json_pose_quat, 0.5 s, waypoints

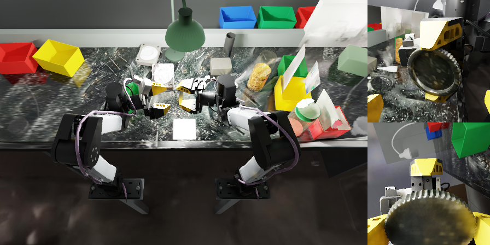R 309 -4 204, 20 98 -9, -21 -5 -98, 73. L 298 53 207, 20 -98 0, -96 -20 19, 94. Camera -181 -16 890, 48 0 -88, 0 -100 0
{"right": {"position": [0.309, -0.004, 0.204], "rotation": [0.674, -0.724, 0.145, -0.003], "gripper": 0.073}, "left": {"position": [0.298, 0.053, 0.207], "rotation": [0.498, 0.588, -0.391, 0.503], "gripper": 0.094}}

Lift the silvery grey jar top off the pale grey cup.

{"right": {"gripper": 0.032}, "left": {"position": [0.309, 0.004, 0.205], "rotation": [0.501, 0.590, -0.383, 0.504]}}
